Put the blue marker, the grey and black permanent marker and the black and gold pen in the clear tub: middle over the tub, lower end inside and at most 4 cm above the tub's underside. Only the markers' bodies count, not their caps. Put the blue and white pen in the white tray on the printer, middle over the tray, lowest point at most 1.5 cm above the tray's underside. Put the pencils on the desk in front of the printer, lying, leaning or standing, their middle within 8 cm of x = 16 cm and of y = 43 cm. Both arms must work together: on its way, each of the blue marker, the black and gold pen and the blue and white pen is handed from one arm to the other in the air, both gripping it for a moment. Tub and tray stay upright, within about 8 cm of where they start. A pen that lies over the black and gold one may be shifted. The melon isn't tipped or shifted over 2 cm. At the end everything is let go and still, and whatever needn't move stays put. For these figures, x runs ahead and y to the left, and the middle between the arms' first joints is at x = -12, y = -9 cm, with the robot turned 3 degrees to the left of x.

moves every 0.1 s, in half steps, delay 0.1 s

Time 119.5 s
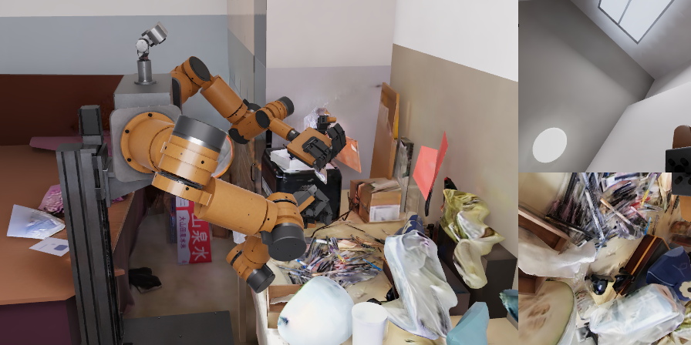C520 R557684648564576511423561518024e519645577 L571614686518413455521548415031e490648794

L520510515519492492500e501498494
L513504510508496497500e500500498
L506502503e500500498
hold
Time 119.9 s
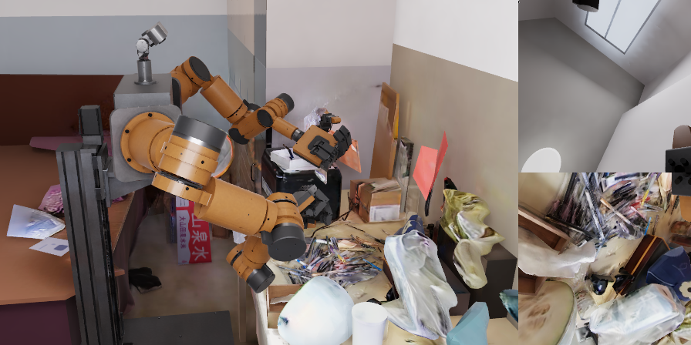C520 R557684648564576511423561518024e519645577 L575616689517418446527557423031e490648793

hold
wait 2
L497508496507502495526
L493516489515504492526
L488530480526504487506
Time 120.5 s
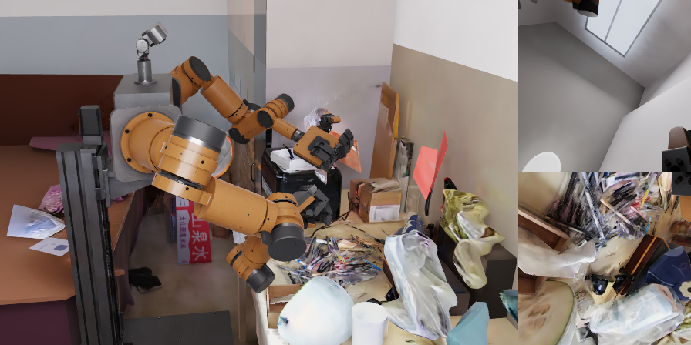C520 R557684648564576511423561518024e519645576 L574617688515420442528559425054e490648793

Re495516473 L483538474533506480500
Re492522467 L478552469544510475500
R503502494 L476566467554512473500
L476578469558514469500
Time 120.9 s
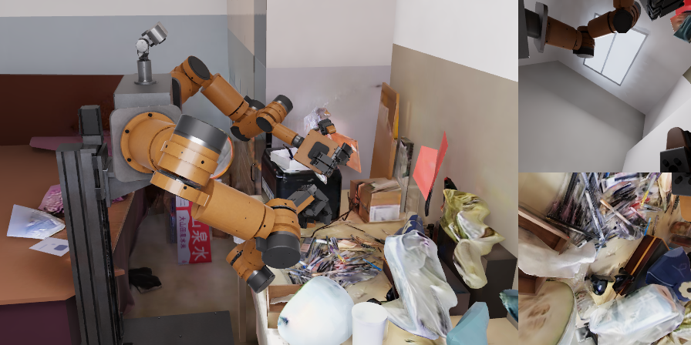C520 R557684648564576511423561518024e518648573 L570627682498440420535575444056e492645795

L475586473563514468500
Re493514479 L478592483565514468500
Re491516475 L479594489563516468500
L484594500565516468500
